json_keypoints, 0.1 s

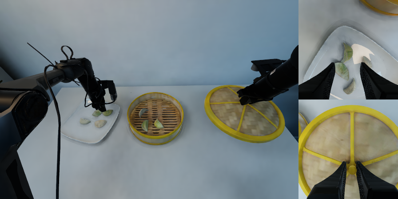R 333 -316 194, 31 4 -95, 10 -100 -1, 18. L 430 252 82, 6 -6 -100, -95 -30 -4, 45. Camera 17 15 549, 69 3 -73, -1 -100 -4
{"right": {"points": [296.1, -320.1, 308.1, 331.2, -296.5, 194.1, 334.8, -334.5, 193.8]}, "left": {"points": [423.0, 259.2, 201.2, 399.4, 242.7, 80.3, 461.6, 262.0, 83.1]}}

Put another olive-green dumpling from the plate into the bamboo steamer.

{"right": {"points": [296.2, -320.2, 307.8, 332.2, -305.9, 193.8, 334.1, -325.8, 193.7]}, "left": {"points": [429.6, 253.7, 175.8, 401.4, 241.5, 55.3, 464.5, 259.4, 56.5]}}
